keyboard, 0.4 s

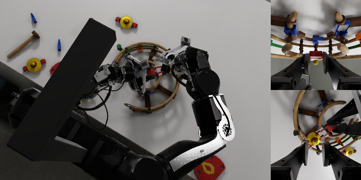R 124 1050 299, -15 97 18, -94 -20 29, 30. L 52 1122 304, 73 63 26, -35 2 94, 27. Camera 1193, 0 98 21, 100 0 0

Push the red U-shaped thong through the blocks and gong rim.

R> d26 f43 s34 i13 e3 j2 x1 L> d1 f1 x27
